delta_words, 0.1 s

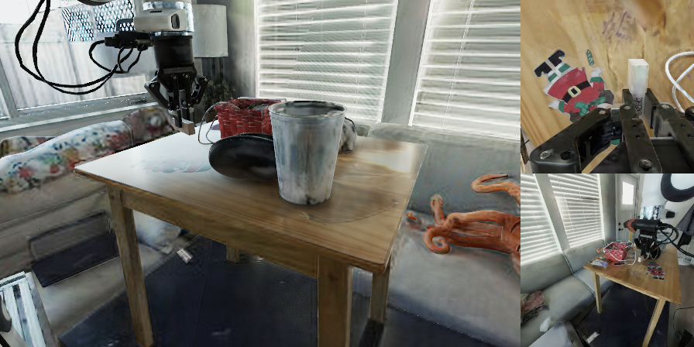R -167 152 654, 1 100 1, 78 -1 62, 15. Camera 231, -1 39 92, 100 1 0

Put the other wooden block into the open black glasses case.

R right 37 up 41 near 28 tipnear 1 ccw 14 tipleft 1 close 15
